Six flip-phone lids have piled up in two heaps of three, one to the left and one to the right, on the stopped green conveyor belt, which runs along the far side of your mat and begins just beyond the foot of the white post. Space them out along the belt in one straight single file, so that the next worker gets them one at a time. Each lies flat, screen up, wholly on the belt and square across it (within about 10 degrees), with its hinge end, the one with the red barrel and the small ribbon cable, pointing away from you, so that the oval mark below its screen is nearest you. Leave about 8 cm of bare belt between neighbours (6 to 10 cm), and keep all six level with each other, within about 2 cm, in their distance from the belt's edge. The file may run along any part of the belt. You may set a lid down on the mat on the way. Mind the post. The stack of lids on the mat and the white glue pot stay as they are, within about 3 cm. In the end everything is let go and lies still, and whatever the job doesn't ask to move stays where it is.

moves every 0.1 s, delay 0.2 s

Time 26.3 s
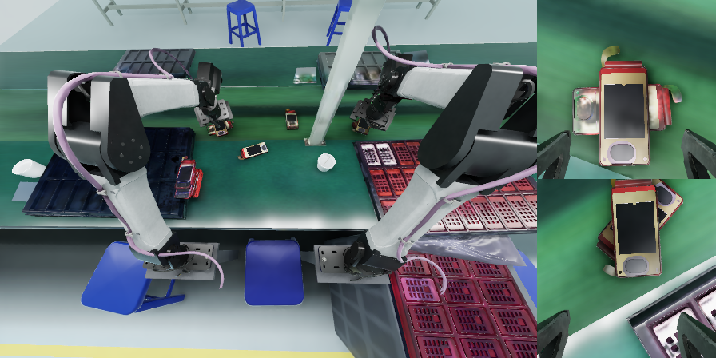C566 R592619366522590537587499450075 L441621375481583552594501534075

R510507517497501502500
R509506515497501502500
R507506511497501502500 L501501498
R505506508497501502500 L501501498
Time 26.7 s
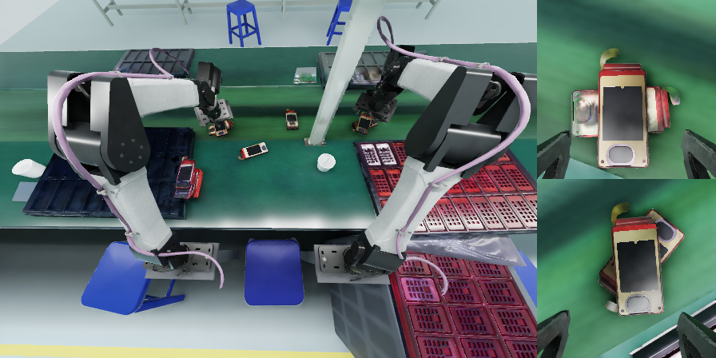C566 R596619375522590537586500449075 L442620375481583553594500534075

R503506506497501501500 L501501498
R503507506 L501501498
R503506506 L500501498
R503506504 L500501498
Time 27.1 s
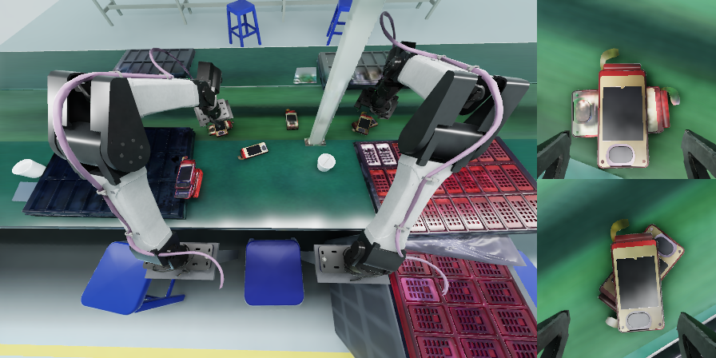C566 R598619379522591536585500448075 L442620375481583553594500534075

R504506505
R505506505
R504505504
R502506501
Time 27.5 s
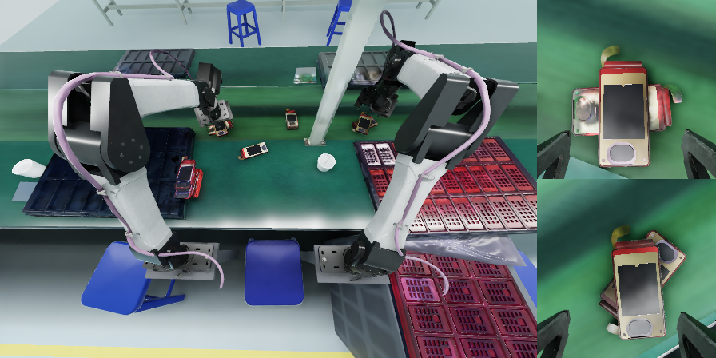C566 R599620381522591535585499448075 L441621375481583552594501534075

R500505499
R499505500
R500505501
R500504501
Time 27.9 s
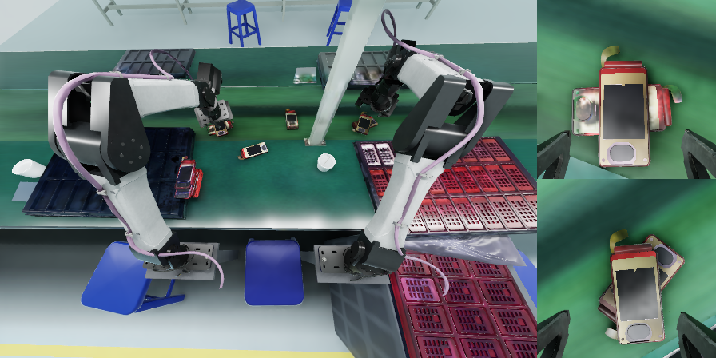C566 R600620381522591535585499447075 L441621375481583552594501534075

R500504501
R499503500
hold
hold
